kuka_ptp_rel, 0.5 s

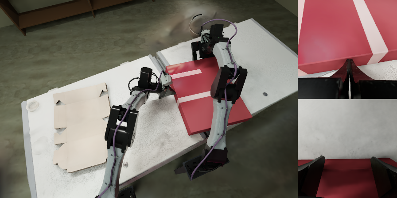R joints -28 145 133 -41 -10 -16, 544 -495 58, 60 -11 -79, -16 -99 1, 86. L joints -36 147 108 7 70 29, 378 -238 50, -31 -93 -18, -95 32 2, 0. Camera 31 49 793, 43 -17 -89, -37 -93 0

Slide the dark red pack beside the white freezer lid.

R: PTP_REL {A1 -0.50, A2 -0.27, A3 -0.17, A4 -0.26, A5 0.00, A6 -0.43}
R: GRIP(87.0)
L: PTP_REL {A1 -0.54, A2 -0.09, A3 -0.30, A4 0.58, A5 -0.16, A6 -0.14}
